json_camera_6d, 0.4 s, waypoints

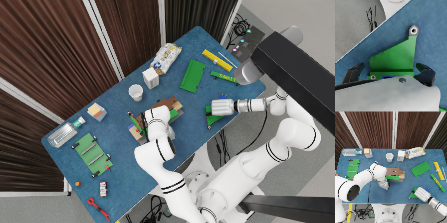R 261 14 1227, 0 33 94, -100 6 -2, 98, tips -7 44 130, -8 157 136, -15 88 81, -33 87 76, -52 92 73. L -50 70 1151, -36 -50 78, 31 73 61, 7, tips -7 83 134, -5 116 141, 6 89 89, 23 90 84, 42 97 82. Camera 1201, 0 -33 -94
{"right": {"position": [0.261, 0.014, 1.227], "rotation": [0.062, 0.943, -0.328, -0.998, 0.060, -0.017], "gripper": 0.098, "thumb": [-0.007, 0.044, 0.130], "index": [-0.008, 0.157, 0.136], "middle": [-0.015, 0.088, 0.081], "ring": [-0.033, 0.087, 0.076], "little": [-0.052, 0.092, 0.073]}, "left": {"position": [-0.050, 0.070, 1.151], "rotation": [0.879, -0.465, 0.109, 0.310, 0.729, 0.610], "gripper": 0.007, "thumb": [-0.007, 0.083, 0.134], "index": [-0.005, 0.116, 0.141], "middle": [0.006, 0.089, 0.089], "ring": [0.023, 0.090, 0.084], "little": [0.042, 0.097, 0.082]}}

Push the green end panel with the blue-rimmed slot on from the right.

{"right": {"position": [0.260, 0.021, 1.247], "rotation": [0.059, 0.942, -0.329, -0.998, 0.056, -0.018], "gripper": 0.103, "thumb": [-0.007, 0.044, 0.130], "index": [-0.008, 0.157, 0.136], "middle": [-0.015, 0.088, 0.081], "ring": [-0.033, 0.087, 0.076], "little": [-0.052, 0.092, 0.073]}, "left": {"position": [-0.050, 0.070, 1.151], "rotation": [0.878, -0.465, 0.110, 0.310, 0.729, 0.610], "gripper": 0.000, "thumb": [-0.007, 0.083, 0.134], "index": [-0.005, 0.115, 0.141], "middle": [0.006, 0.089, 0.089], "ring": [0.023, 0.090, 0.084], "little": [0.042, 0.097, 0.082]}}
